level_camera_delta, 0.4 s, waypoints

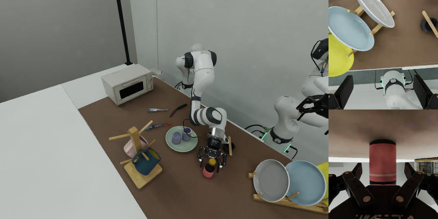R 234 741 367, -31 41 -86, 94 -1 -34, 82. L 581 436 393, 0 100 0, -59 0 80, 87. Camera 787, 0 66 75, 100 0 0

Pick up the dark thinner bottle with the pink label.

R500500500500500500460 L500501501500500500500
